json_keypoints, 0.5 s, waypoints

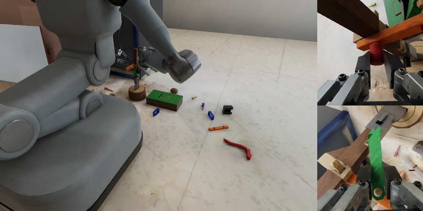R 366 -14 233, 48 64 -60, -82 8 -57, 15. L 415 42 263, 38 -73 -56, -78 7 -63, 17. Camera -670 -640 755, 76 33 -56, 40 -92 0
{"right": {"points": [308.9, -90.7, 305.0, 380.5, -15.4, 242.5, 352.1, -12.6, 222.9]}, "left": {"points": [369.3, 129.8, 330.4, 400.9, 43.0, 251.5, 429.8, 40.3, 275.0]}}

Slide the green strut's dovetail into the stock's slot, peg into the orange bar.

{"right": {"points": [309.2, -91.6, 303.2, 374.8, -14.5, 238.0, 358.5, -12.7, 226.6]}, "left": {"points": [367.9, 130.0, 330.4, 405.8, 42.5, 257.0, 421.4, 41.0, 269.5]}}
